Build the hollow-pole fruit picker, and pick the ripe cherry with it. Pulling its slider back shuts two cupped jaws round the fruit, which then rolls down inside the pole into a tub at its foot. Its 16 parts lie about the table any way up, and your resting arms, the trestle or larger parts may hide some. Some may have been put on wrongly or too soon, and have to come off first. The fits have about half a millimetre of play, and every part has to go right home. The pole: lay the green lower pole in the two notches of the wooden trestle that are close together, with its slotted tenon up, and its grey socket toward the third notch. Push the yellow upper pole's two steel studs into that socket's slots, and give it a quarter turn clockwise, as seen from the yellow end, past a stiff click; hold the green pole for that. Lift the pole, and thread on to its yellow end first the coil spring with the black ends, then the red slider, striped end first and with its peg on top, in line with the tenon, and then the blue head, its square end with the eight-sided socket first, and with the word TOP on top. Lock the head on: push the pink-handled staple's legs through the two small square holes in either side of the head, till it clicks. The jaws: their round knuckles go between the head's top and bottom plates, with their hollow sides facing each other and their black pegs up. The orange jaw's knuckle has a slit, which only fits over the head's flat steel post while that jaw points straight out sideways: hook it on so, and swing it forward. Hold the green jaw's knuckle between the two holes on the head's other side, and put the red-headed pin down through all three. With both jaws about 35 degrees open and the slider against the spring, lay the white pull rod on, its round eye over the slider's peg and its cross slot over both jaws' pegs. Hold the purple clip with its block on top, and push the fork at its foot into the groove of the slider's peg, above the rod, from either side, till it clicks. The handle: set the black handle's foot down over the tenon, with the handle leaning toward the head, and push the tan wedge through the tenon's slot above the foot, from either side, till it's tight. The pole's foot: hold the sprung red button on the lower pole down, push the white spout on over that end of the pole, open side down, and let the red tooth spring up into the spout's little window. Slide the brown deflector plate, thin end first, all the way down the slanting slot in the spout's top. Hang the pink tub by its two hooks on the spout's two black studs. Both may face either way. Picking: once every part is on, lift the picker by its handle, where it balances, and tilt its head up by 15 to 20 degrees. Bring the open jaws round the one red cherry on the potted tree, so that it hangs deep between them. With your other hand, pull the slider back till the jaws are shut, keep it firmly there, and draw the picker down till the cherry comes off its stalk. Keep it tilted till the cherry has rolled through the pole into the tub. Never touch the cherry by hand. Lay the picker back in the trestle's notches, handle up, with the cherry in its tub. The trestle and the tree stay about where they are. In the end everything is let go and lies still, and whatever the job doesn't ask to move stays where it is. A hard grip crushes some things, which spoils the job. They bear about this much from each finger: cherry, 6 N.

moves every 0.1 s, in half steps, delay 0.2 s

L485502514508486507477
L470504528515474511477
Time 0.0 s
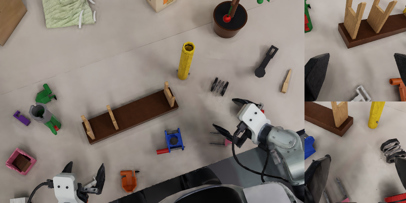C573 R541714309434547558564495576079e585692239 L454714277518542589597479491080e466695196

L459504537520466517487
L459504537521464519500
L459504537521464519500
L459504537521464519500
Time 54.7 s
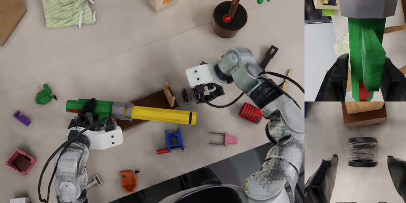C573 R524725325450586488477500597061e569679291 L463698309516552584500585447030e454702235

R496524499
R496520499
R497518497
R495518496
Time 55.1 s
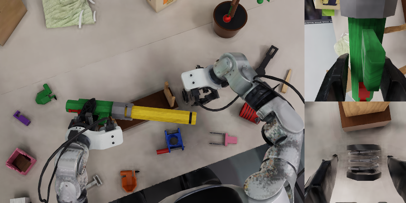C573 R522729325450586489478499598061e567682291 L463698309516552584500585447030e454702235

R495520496
R497520497
R501514498
R503508499
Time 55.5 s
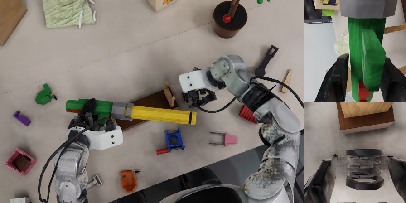C573 R521732325450586489478499598061e566683291 L463698309516552584500585447030e454702235

R504506499
R503504499
R503504499
R501504498
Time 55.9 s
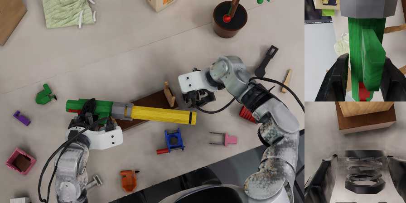C573 R521733325450586490478499598061e566683291 L463698309516552584500585447030e454702235

R501504498
hold
hold
R502500501500500500460
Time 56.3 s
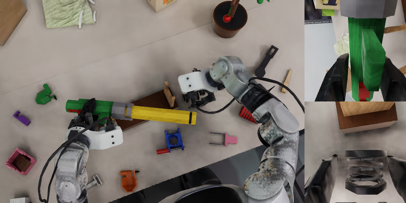C573 R521733325450586489478499598061e566683291 L463698309516552584500585447030e454702235

R500500500499500502460
R500500500499500502460
R500500500500500500460
R501500498500502500460
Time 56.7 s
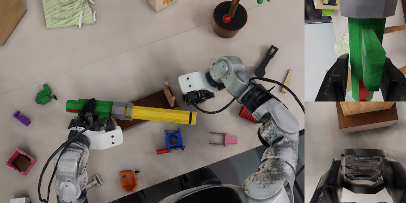C573 R521733325450586489478499597041e566683291 L463698309516552584500585447030e454702235

R501500498500502500460
hold
hold
hold
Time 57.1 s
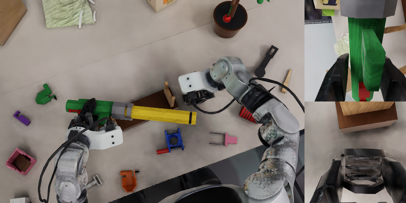C573 R521733325450586490478499598041e567683291 L463698309516552584500585447030e454702235

hold
R504460493497502501490
R507420485494504500490
R506400462483510501490
R501402444474516502490
R504412436468520502490
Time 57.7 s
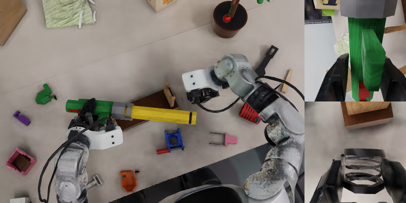C573 R524724323452587489482502598041e570679290 L463698309516552584500585447030e454702235

R502418435465522499490
R501422437465522499490e519446500
R505424439465522497490e517442499
R506430435461522496490
